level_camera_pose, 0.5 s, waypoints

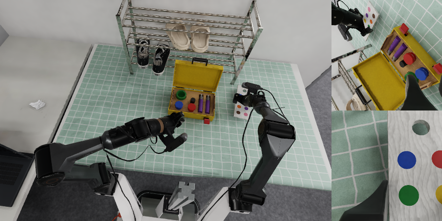R 465 871 574, 18 83 53, 95 -1 -30, 84. L 67 654 326, 59 66 46, -65 73 -21, 32. Camera 910, 2 87 50, 100 -3 0
R616718394518583553595499470084 L517664332559566546435573479032

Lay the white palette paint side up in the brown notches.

R606703378503582557600498497042
